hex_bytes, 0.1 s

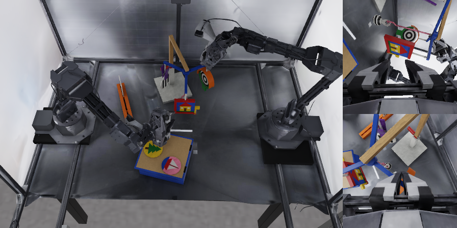R 123 905 889, -49 85 22, 40 0 92, 0. L 5 988 672, 57 31 76, 1 -93 37, 33. Camera 1206, 0 82 57, 100 0 0

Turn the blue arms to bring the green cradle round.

7C17BA7D48167FF7D4FFF8008008008008008006DF
